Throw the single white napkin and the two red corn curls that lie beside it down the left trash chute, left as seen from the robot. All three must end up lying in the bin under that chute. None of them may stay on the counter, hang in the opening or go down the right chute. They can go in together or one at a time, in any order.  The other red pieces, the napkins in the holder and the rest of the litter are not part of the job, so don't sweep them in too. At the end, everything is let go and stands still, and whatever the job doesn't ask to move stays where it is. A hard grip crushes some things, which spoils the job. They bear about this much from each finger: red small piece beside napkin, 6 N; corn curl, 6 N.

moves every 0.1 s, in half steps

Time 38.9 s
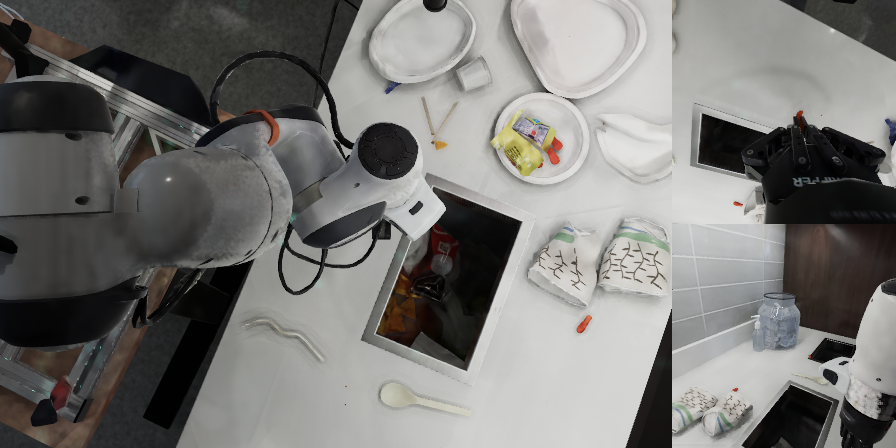C581 R517810308502600500502500600008e442661279

R586498466500496504500
R584500470500496504500
R583498474500494504500
R577498478500494504500
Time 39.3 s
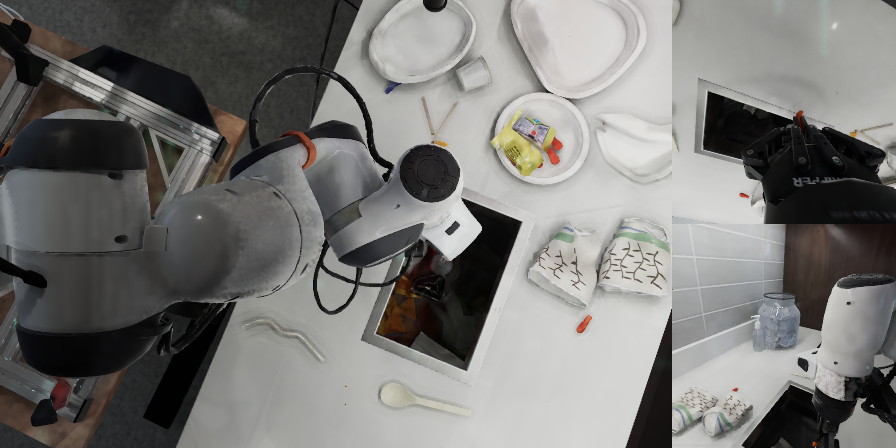C581 R527810302502600500502500600008e447665274

R568496483500494504500
R561496487500494504500
R543494495500494504500
R536494496499494504500
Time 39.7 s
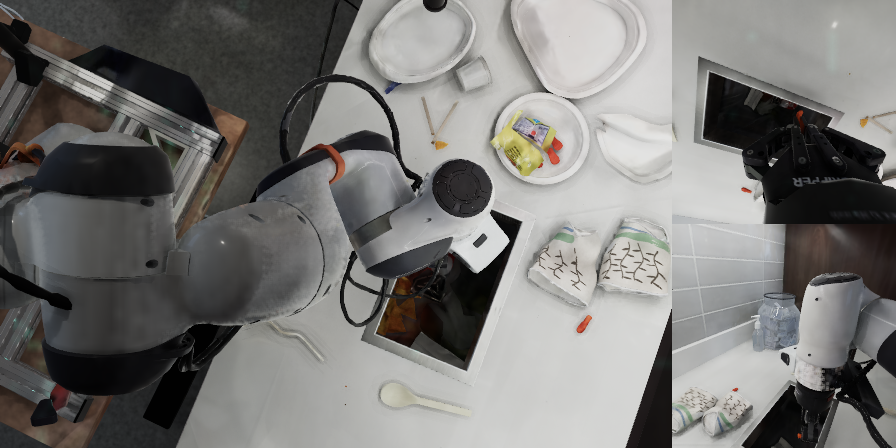C581 R536811298501600501502499600008e451669270

R531492497499494504500
R529490498499494504500
R529490498499494502500
R527490497
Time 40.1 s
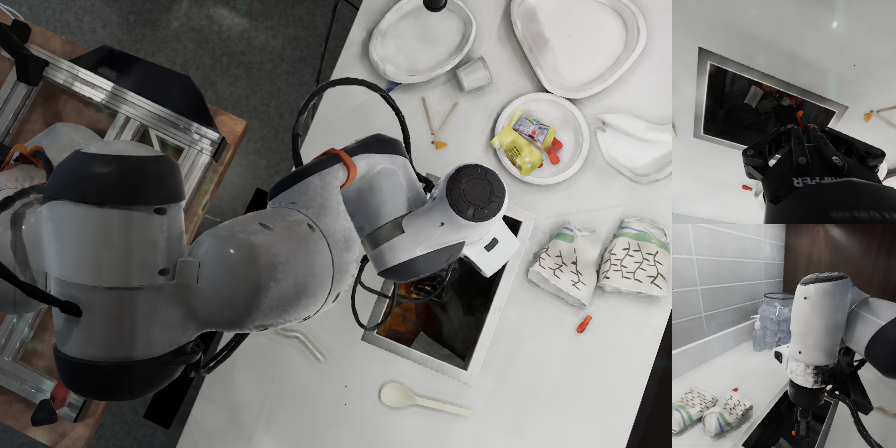C581 R539811297501600501502499600008e453670269

R527490497
R525490497499494504500
R522490500499494504500
R516490504499494504500
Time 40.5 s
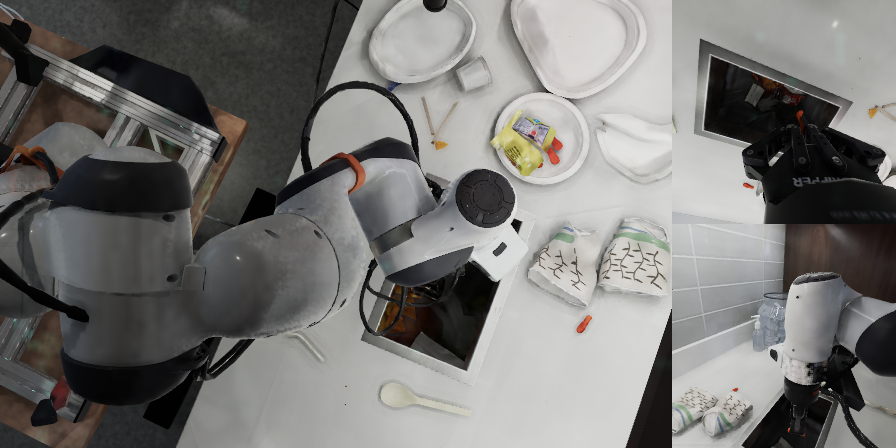C581 R542811296501600501502499600008e454671268

R512490507
R508488507
R508488507
R507488505
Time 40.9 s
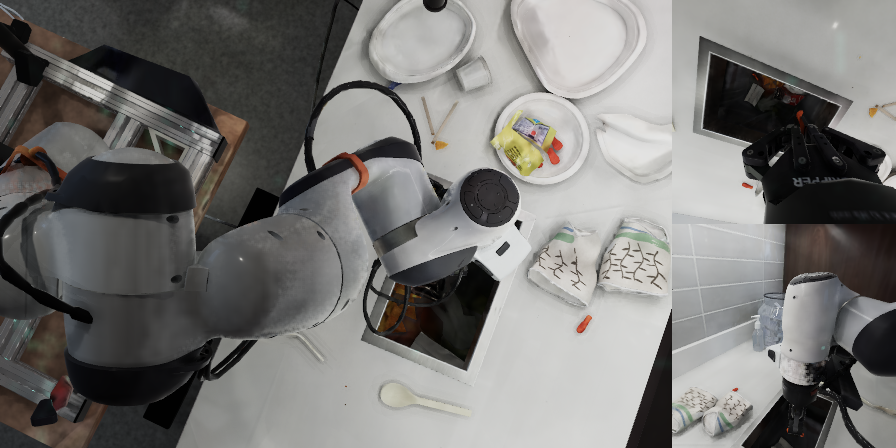C581 R542811296500600501501499600008e455672268

R507488505
R504490506
R500494504
R498496506
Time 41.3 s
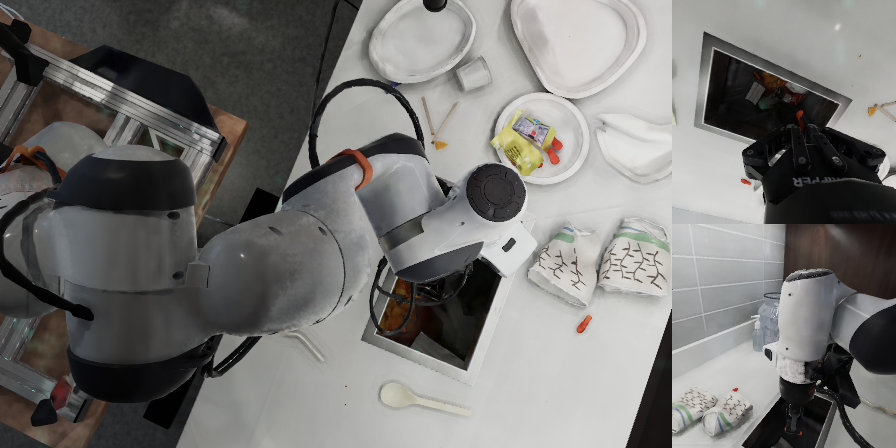C581 R544810296500600499499501600008e455672268

R496498505
R497498503
R497498503
hold
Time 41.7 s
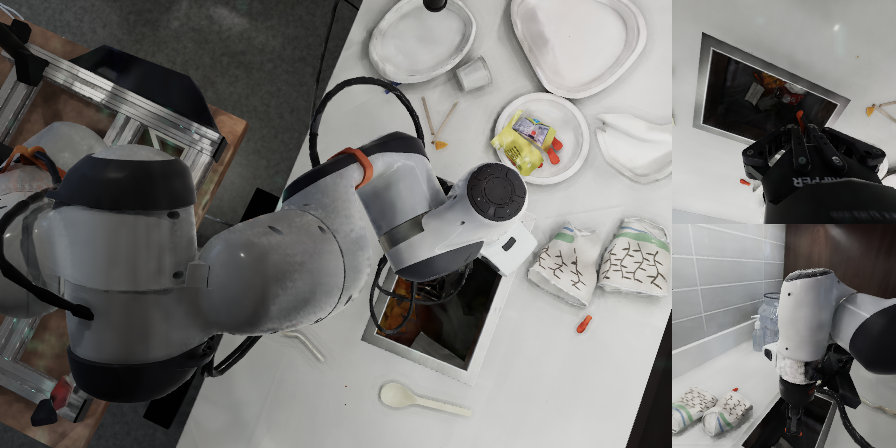C581 R543810297499600500499500600008e455672268

hold
hold
hold
hold
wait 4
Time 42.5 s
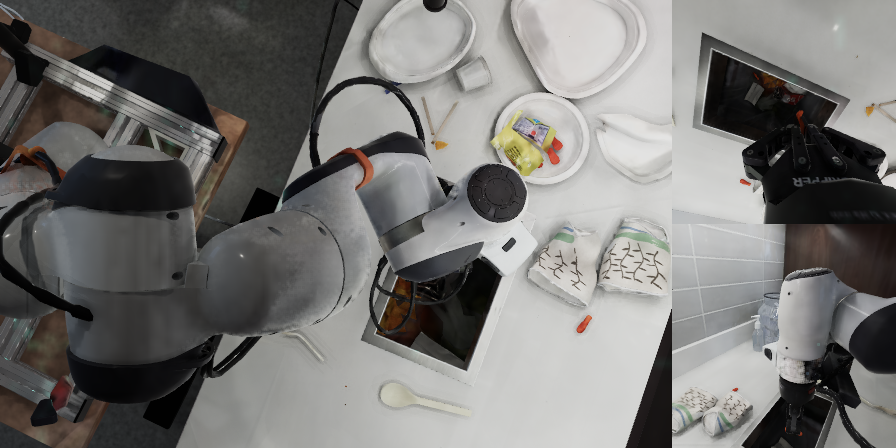C581 R543810296499600500499500600008e455672268

hold
hold
R498498499500500500540
R498496499500500500540
R498480499500500500540
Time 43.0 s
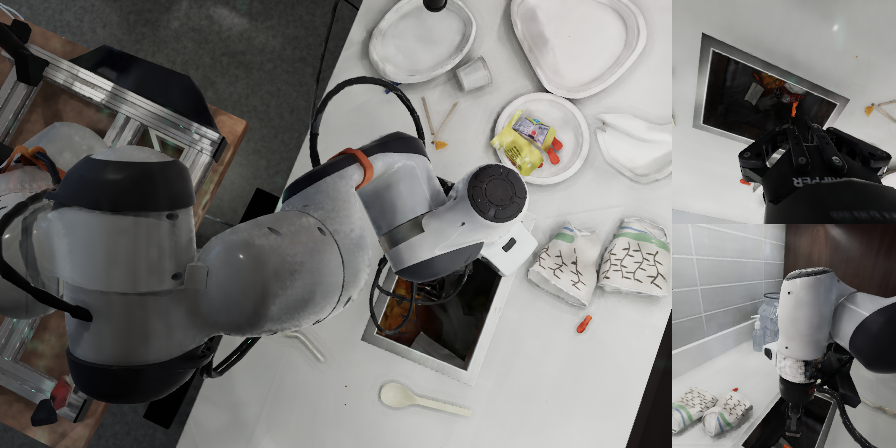C581 R543810297499600500499500600020e455672268

R498462499498500499540
R497434497498500499540
R498410495496500499540
R497390492496500499539
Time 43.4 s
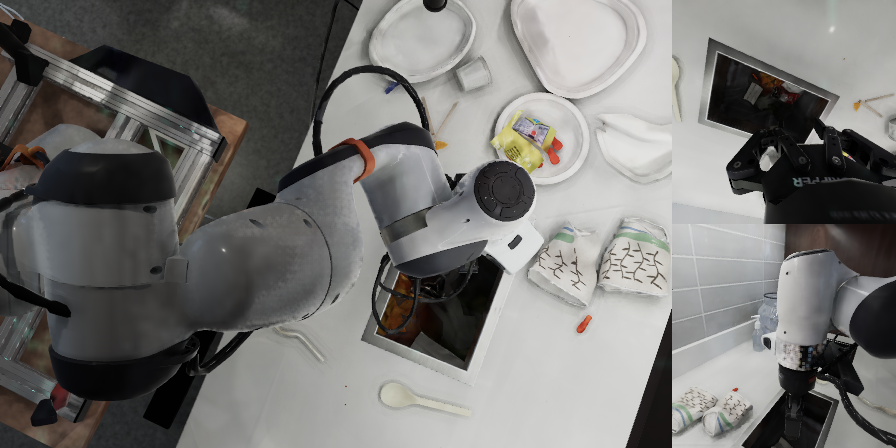C581 R544801298499600502499498600062e451668270

R495380492494500498530
R494412489494500498521
R494448489494500498512
R493478491
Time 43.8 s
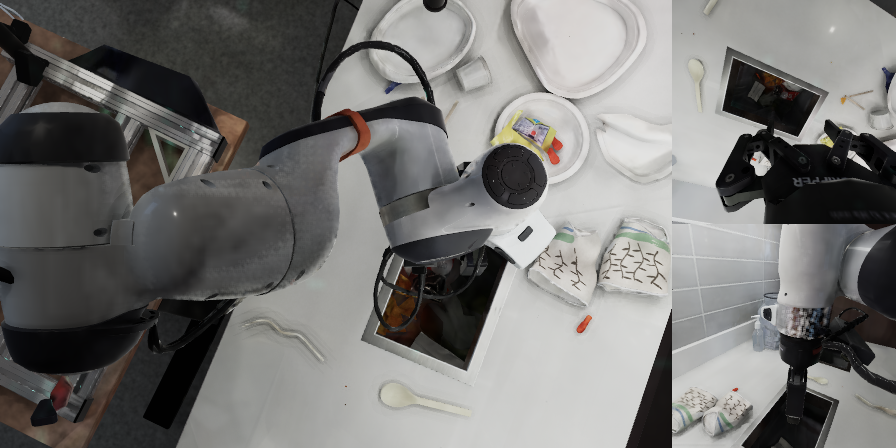C581 R544789297500600501499499600088e444663274

R492496493
R497500492
R498498493
R501496496
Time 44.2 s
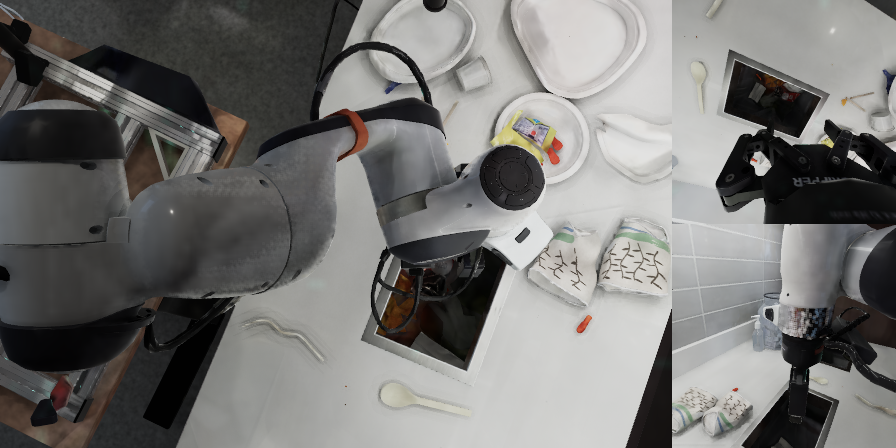C581 R543789297499600501499499600088e443662275

R501496498
R503496499
hold
hold
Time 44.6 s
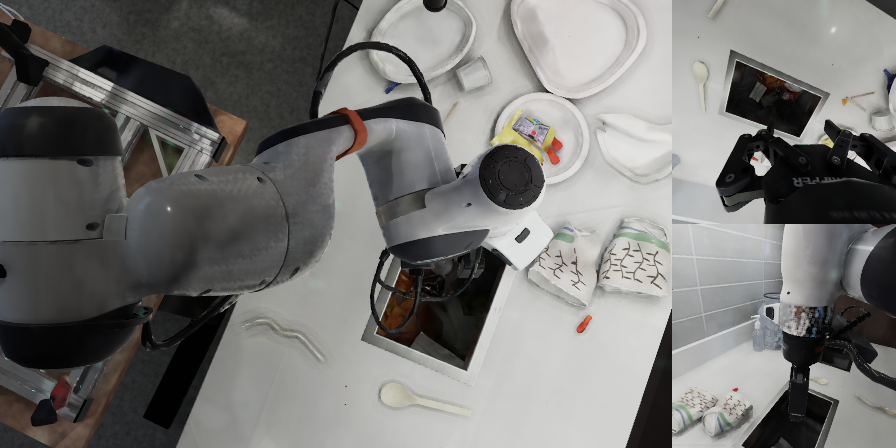C581 R543788296499600500499500600088e443662275

hold
hold
hold
hold
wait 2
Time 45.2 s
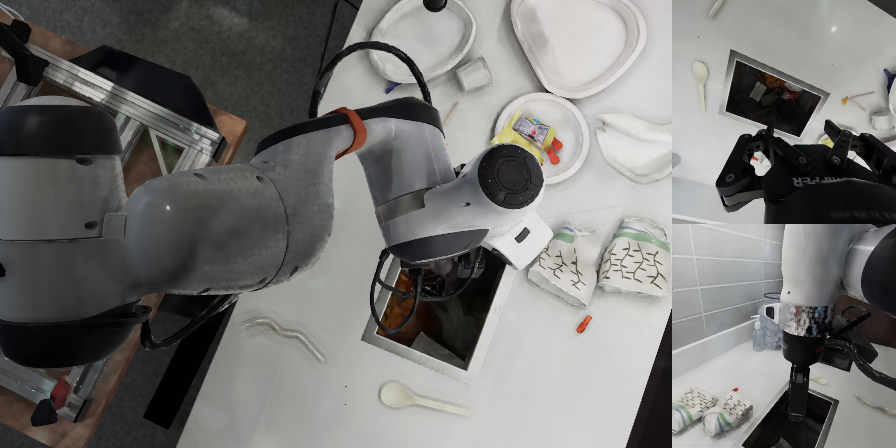C581 R543788296500600500499500600088e443662275

hold
hold
hold
hold
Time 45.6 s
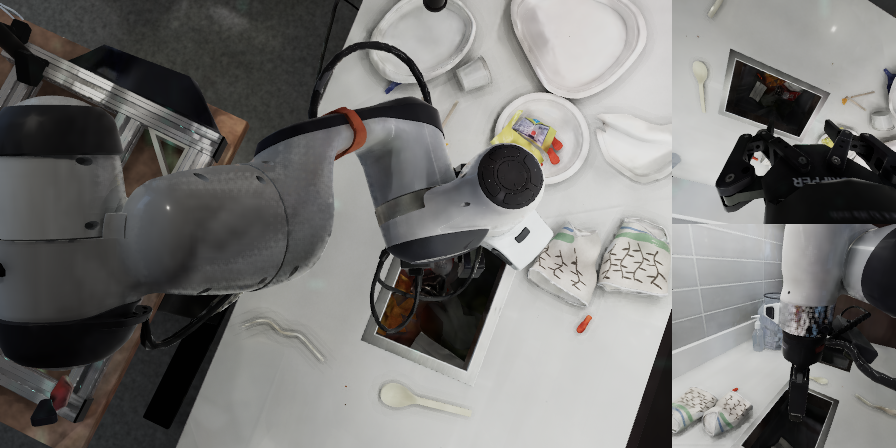C581 R543788296500600500499500600088e443662275

hold
hold
hold
hold
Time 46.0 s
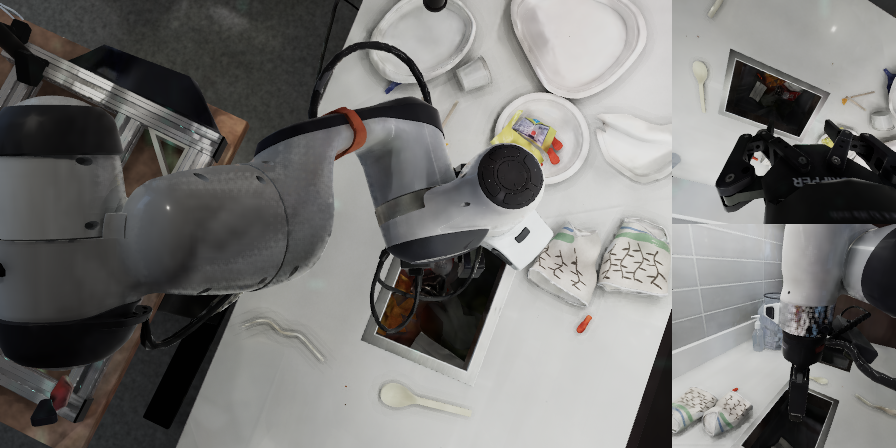C581 R543788296500600500499500600088e443662275

done
